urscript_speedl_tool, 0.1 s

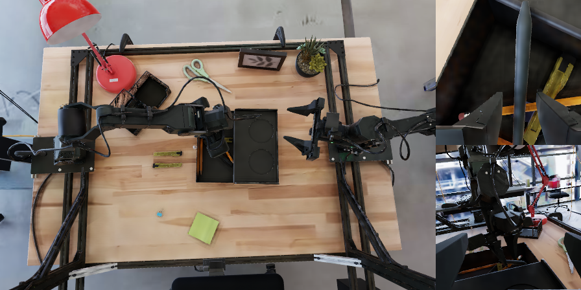R 201 767 196, -98 -4 20, 20 11 97, 80. L -4 918 218, 34 92 16, 40 1 -92, 26. Camera 970, 0 98 17, 100 0 0

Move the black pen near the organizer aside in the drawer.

speedl(in_tool([0.000, 0.000, 0.000, 0.00, 0.00, 0.00]), a=5) # right
rq_move(0) # right
speedl(in_tool([0.001, -0.004, 0.003, 0.00, 0.00, 0.00]), a=5) # left
rq_move(172) # left
